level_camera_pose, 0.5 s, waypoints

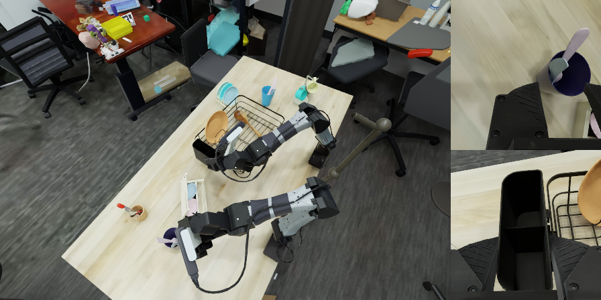R -63 904 569, -74 43 52, 61 9 79, 54. L -153 876 190, -73 68 -10, -35 -24 91, 51. Camera 1060, 0 84 55, 100 0 0
R484726392426543552561509579054 L462719297427568490465476591051

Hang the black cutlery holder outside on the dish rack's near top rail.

R491714377426545550559507581035 L462719297427568490465476591050
